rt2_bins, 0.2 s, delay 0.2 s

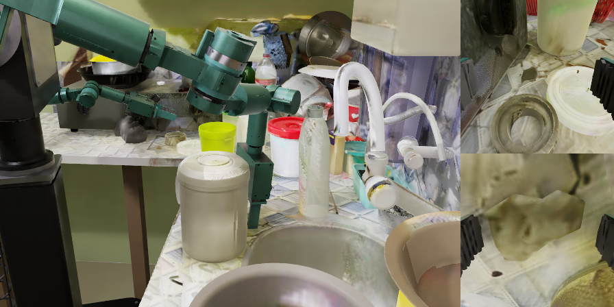R 477 -175 20, -8 -1 -100, 2 -100 0, 80. L 355 468 120, 93 -1 -38, 0 -100 1, 80. Camera 233 -1014 503, 22 91 -35, 97 -23 0

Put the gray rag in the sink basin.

0 128 128 128 127 128 128 0 128 128 128 128 128 128 0
